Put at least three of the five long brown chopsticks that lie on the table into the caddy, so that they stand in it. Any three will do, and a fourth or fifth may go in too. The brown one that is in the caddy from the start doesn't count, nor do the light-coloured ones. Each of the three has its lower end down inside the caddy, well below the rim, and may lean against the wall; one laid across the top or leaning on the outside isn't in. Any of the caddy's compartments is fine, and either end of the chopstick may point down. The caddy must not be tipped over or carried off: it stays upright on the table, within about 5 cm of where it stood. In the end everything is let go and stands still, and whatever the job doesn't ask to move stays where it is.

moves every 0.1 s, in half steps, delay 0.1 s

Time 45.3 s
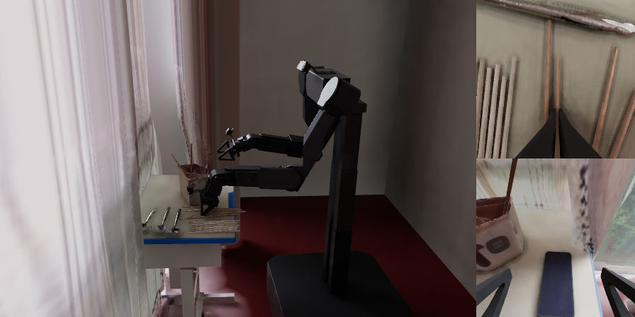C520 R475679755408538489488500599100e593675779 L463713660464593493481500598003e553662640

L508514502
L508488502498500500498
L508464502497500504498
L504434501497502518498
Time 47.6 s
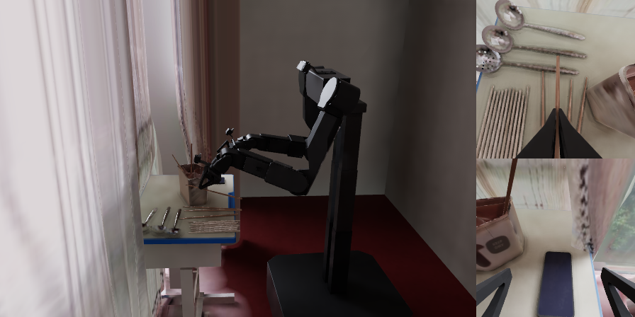C520 R475679755408538489488500599100e593675779 L461681665434575497490496599003e560664635

L471384533501512537498
L466380538501512537498
L460378541501512539498
L458380547501512539498
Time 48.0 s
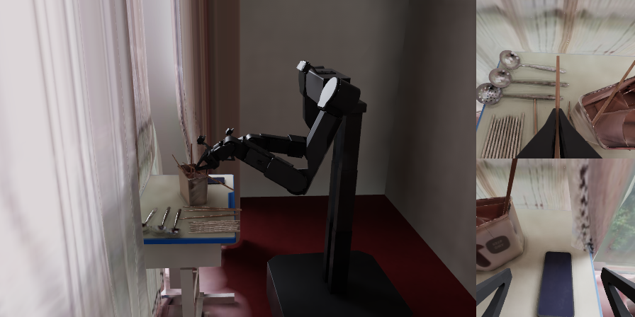C520 R475679755408538489488500599100e593675779 L456661670418557502499495600003e558663635

L458388557503514535498e461486531
L457390565503514535498e456484538
L451396564505512536498
L446404561501510535498
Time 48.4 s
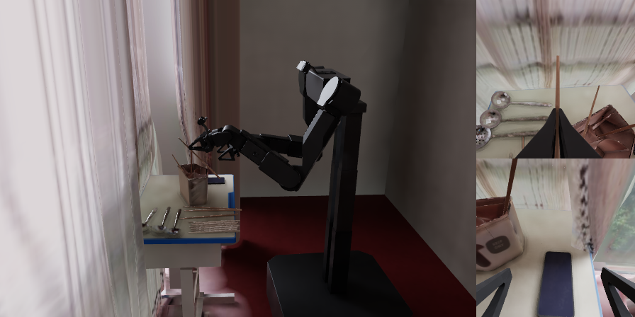C520 R475679755408538489488500599100e593675779 L449640680406534510509496599003e551660639

L443444562501510529498
L444480571500510522498
L460508547500506508498
L469536537500506508498
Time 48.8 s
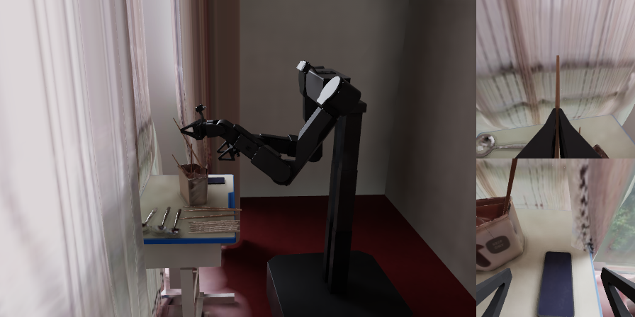C520 R475679755408538489488500599100e593675779 L440629691402512516516498599003e545657644

L470548531501506518498
L485586526501506504498
L503608517502504492498e522516502
L511602508502500492498e525518497
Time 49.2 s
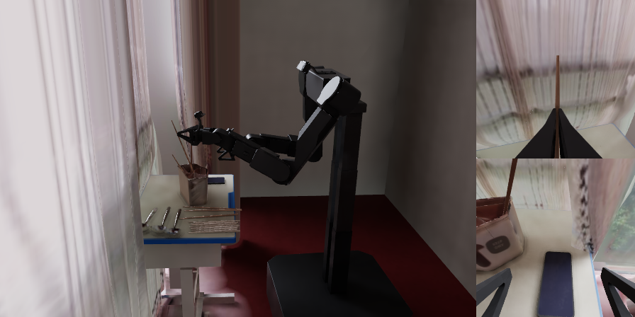C520 R475679755408538489488500599100e593675779 L437636695402500520520500598003e545658647

L509590504
L507588495
L509590498499500494498
L507570497498500491498
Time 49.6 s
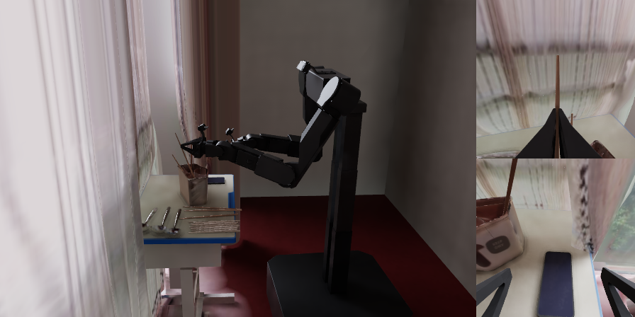C520 R475679755408538489488500599100e593675779 L439649697402500520520499598003e550661647

L505558497499500494498
L502544498
L504552499499500494498
L504552501500500492498
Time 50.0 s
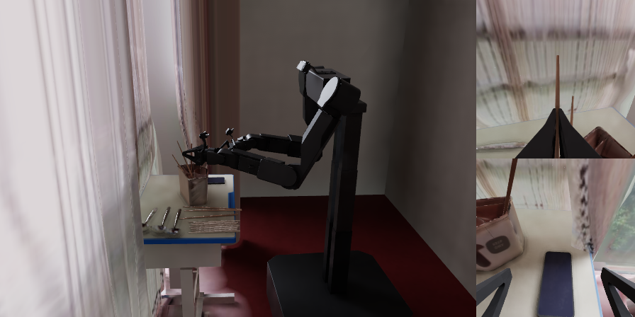C520 R475679755408538489488500599100e593675779 L440657697402500520520500598003e552663647

L504542501
L502534500
L502532502
L502534502e497496495
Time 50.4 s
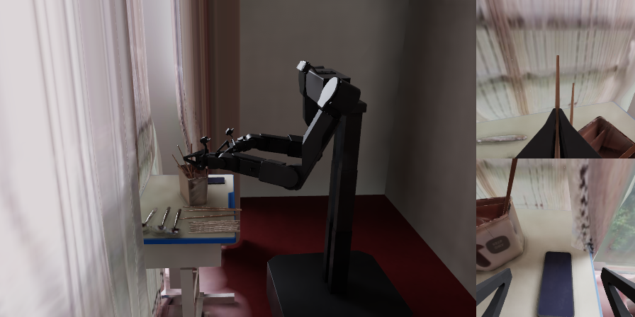C520 R475679755408538489488500599100e593675779 L441662697402501520520500598003e554663647

L502534502e495496495
L500530498
L495518493
L497514495
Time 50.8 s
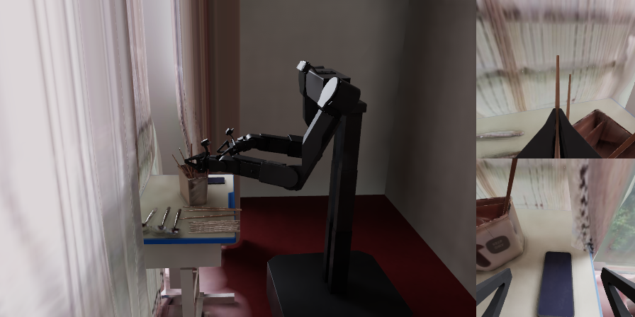C520 R475679755408538489488500599100e593675779 L442665698402502521521500598003e554663646

L496512497
L496512497
L496512497
L496512497
L496508497
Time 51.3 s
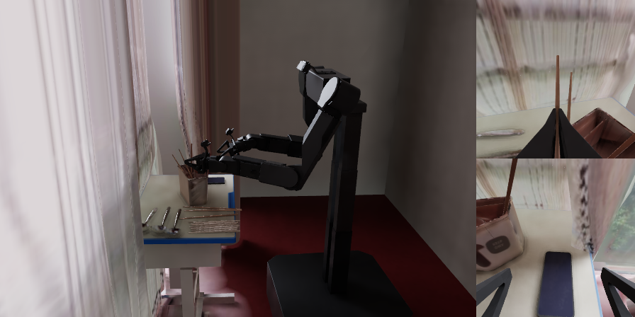C520 R475679755408538489488500599100e593675779 L442667697402503521521499598003e554663646

hold
hold
hold
hold
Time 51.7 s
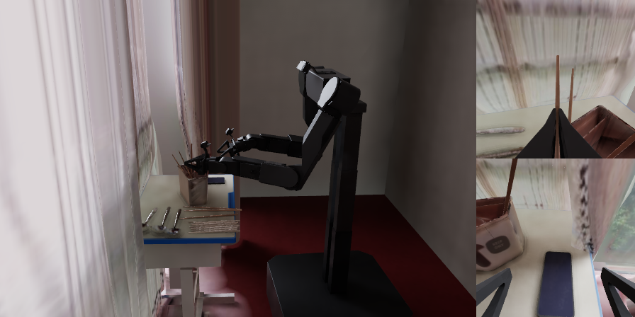C520 R475679755408538489488500599100e593675779 L442668697402504521521499598003e554663646

hold
L504498499500500502517
L511496498500500500517
L539500489499498494514
L565500478500498492500
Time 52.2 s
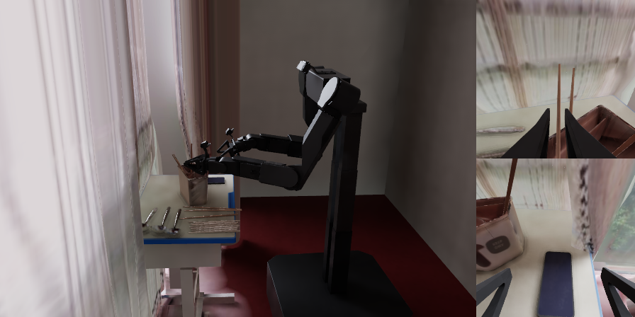C520 R475679755408538489488500599100e593675779 L443668696402505520520499598017e555664646

L577500478501500494500
L569502470501496484500
L562498463499492473500
L539484475501496486500
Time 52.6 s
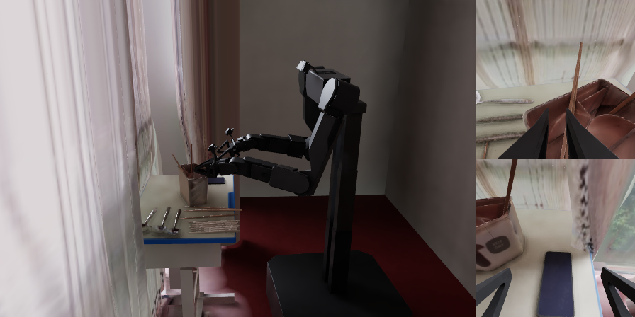C520 R475679755408538489488500599100e593675779 L455673690404521516516497599018e564668640

L531490467501496486500
L532514449499492471500
L523506456501492484500
L515510452501492482500
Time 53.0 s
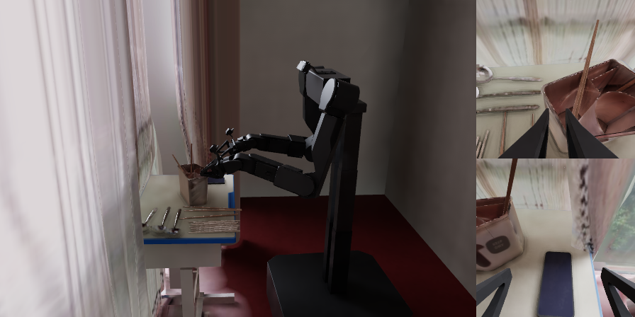C520 R475679755408538489488500599100e593675779 L461675683408537512512496599018e568668636

L514526448502492470500
L506508456501494484500
L496510448499492484500
L494522448499492473500
